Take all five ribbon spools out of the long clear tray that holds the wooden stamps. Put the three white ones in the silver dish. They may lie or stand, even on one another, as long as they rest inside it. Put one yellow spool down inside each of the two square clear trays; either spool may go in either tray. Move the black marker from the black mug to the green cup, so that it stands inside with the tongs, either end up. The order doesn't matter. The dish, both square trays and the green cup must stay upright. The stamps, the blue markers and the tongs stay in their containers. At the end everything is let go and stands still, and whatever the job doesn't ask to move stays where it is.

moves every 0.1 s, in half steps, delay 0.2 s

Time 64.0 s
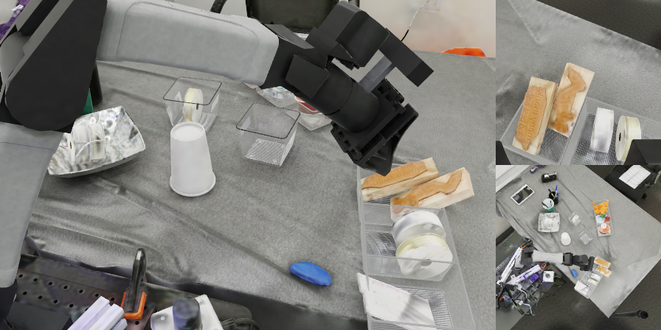C538 R550613384574565516519503402035

R558522444500522496500
R547504461499516493500
R533488474500512491500
R526478484500510491500
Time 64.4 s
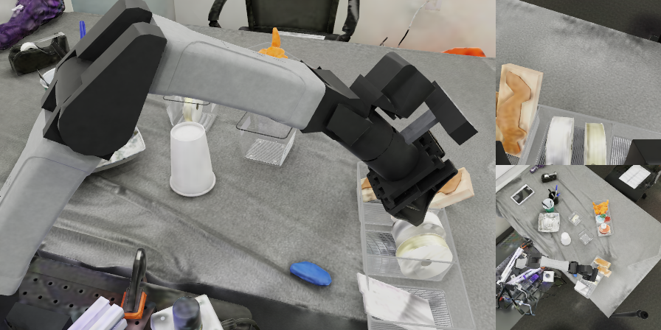C538 R558623374573568508509502400035

R520478483500510491500
R517482484499510493500
R515486483499510493500
R515486483499510493500
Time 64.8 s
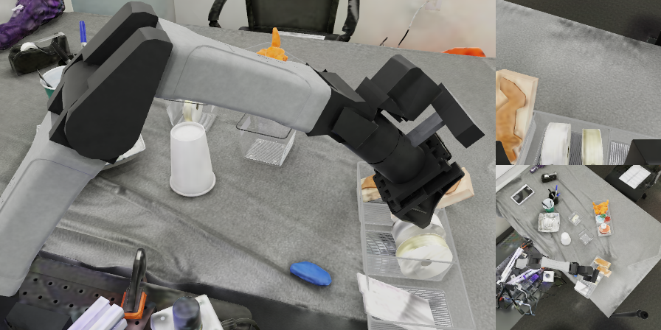C538 R560622375574567508509503400035

R514486485501508494500
R513488488500506496500
R508490493
R504496497
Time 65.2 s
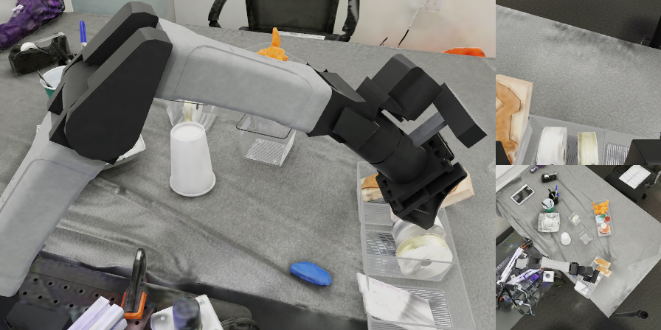C538 R561621373576565505505502400035

hold
R496506503
R496506503
R496506503
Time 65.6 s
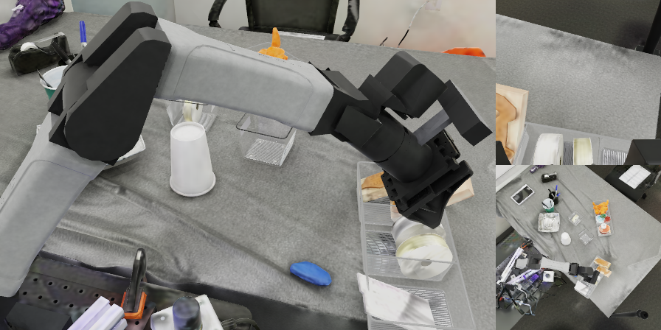C538 R562620372576564505504502400035

R496504503
R496506503
R496504503
R496504503
R496504503
R496502503
R496504503
R497502501
R497502501
R497502501
R496504503
R502506492
R507508481499504502500
R506528480499504506500
R504546479498504508500
R503550481497502510500
R501544485498502508500
R501532489
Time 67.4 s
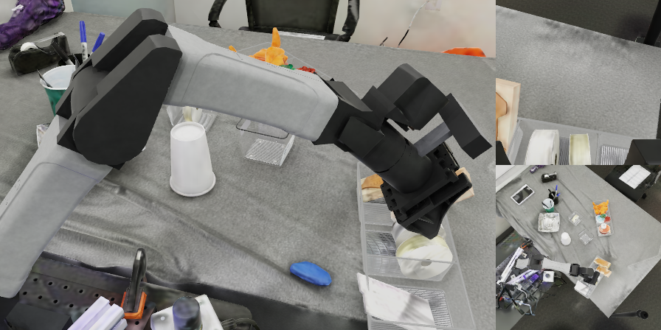C538 R562627371574568503503501400035

R502522492498500504500
R504510493
R505506491
R504500493
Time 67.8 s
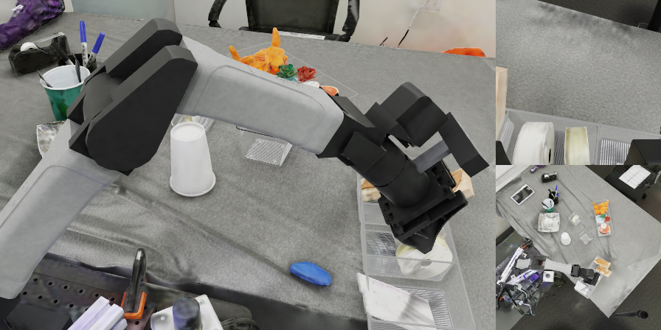C538 R561632370571570502503500400035

R505496494
R506494492
R506494492
R505494494
R505494494
R504494497
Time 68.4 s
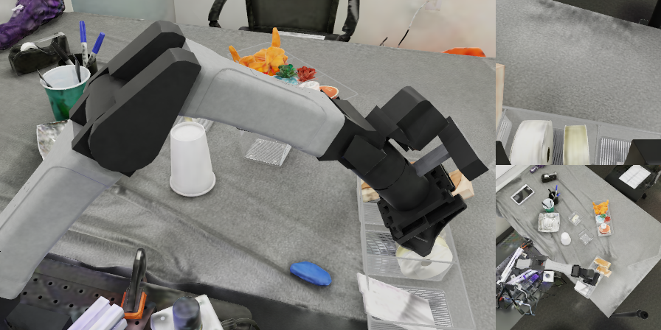C538 R561632370571570502503500400035

R504494500
R504494502
R503496504
hold
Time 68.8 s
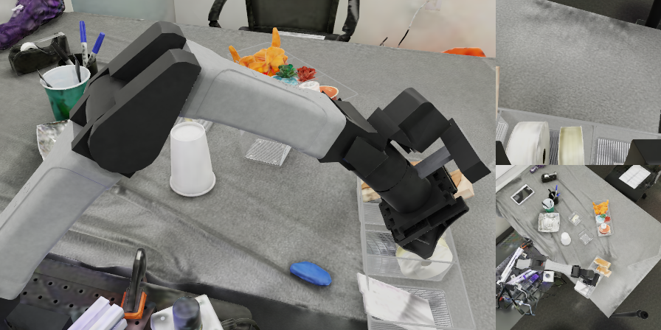C538 R562632369571570502502500400035

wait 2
R500500500500500500492
R500500500500500500492
R500498500500500500489
hold
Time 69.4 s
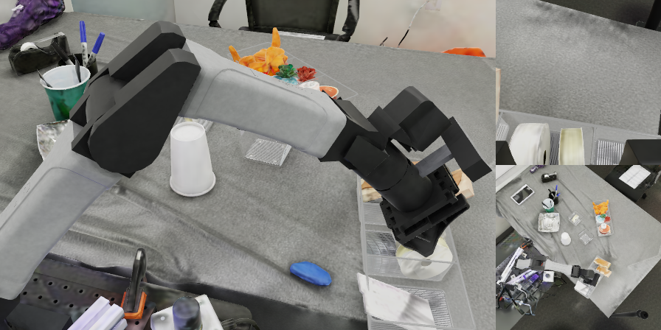C538 R562632369571570502502500400023

R500498500500500500476
R500498500500500500482
R500498500500500500486
R500498500500500500486
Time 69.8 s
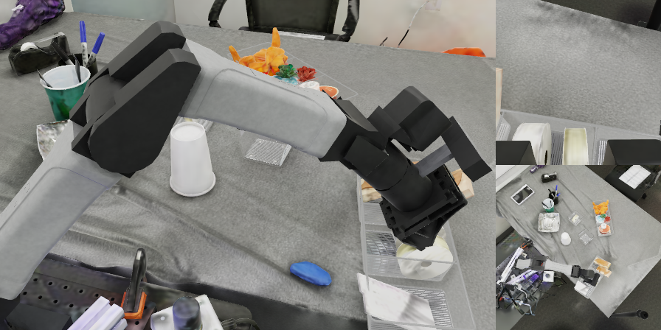C538 R562632369571570502503500400015

R500488500501500498486
R503478499502500496490
R506448501503502490490
R509418500506502485490
R509376500507502477490
R512334499509502469490
R497290514513500462490
R482270531516498461490
R447298569515492470490
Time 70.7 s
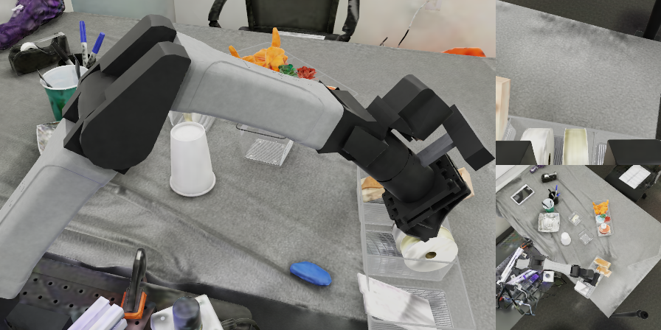C538 R563621370576565504503502400015

R416342603514488480490
R389400639512484495490
R373442651511484505490
R369474642506486514490
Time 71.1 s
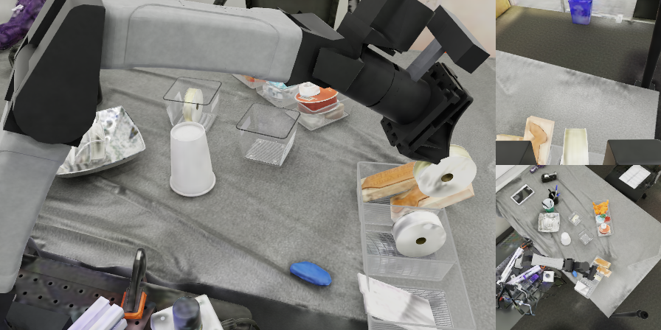C538 R558592383586550514511509401015

R373488626505490516490
R377490617503492515490
R384482618504492513490
R387486624505492512490
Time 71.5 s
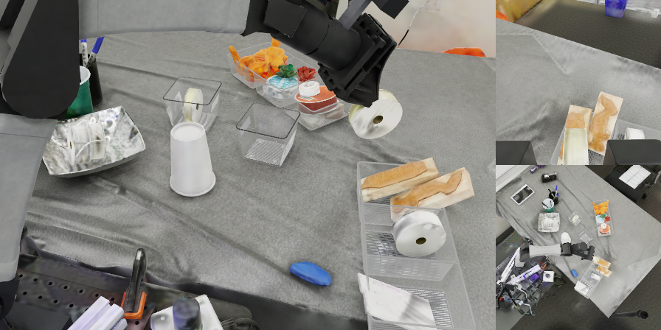C538 R539593409579556526524511403015

R391506629503492513490
R403556619496492516490
R411602607486492522490
R426616579482494522490
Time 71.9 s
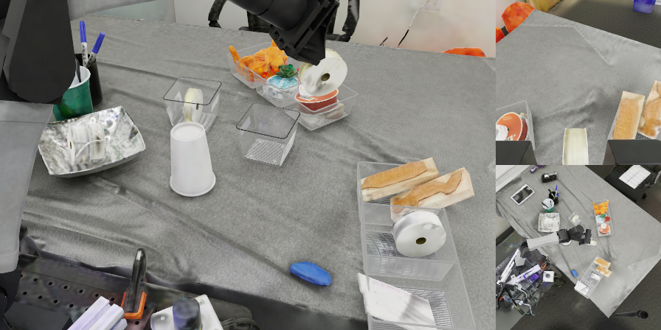C538 R522587433575555537534516407015

R440602561482496518490
R457564536488500510490
R469530525495502504490
R483508511
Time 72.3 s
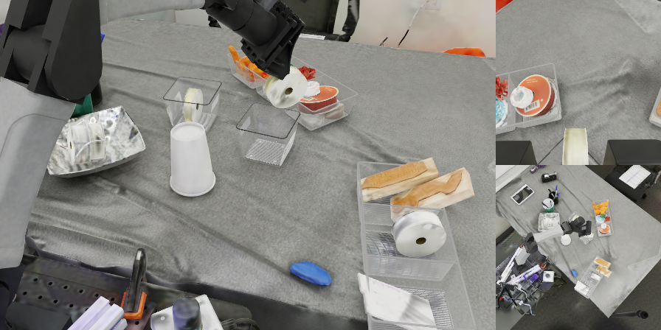C538 R512606446566566536540511409015

R491500504500506500490
R493502501499506502490
R491506500499506502490
R489508499496506503490
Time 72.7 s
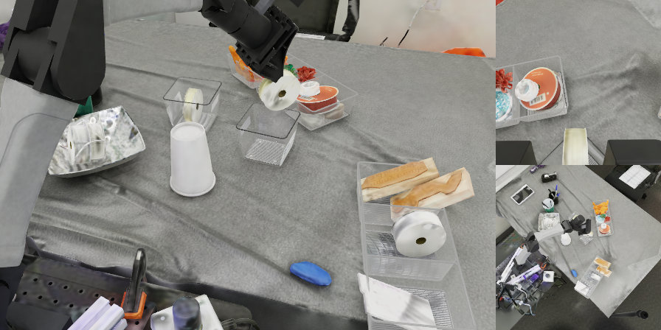C538 R511605447566565537540511409015

R488512496496506503490
R489512499496504503490
R489508499
R494508499
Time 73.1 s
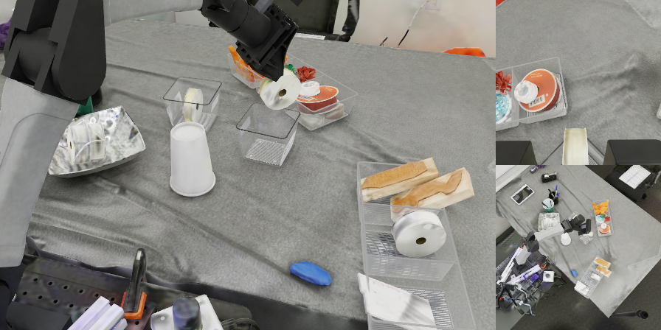C538 R511606447567565536538511408015

R497504496
R501502498
hold
hold
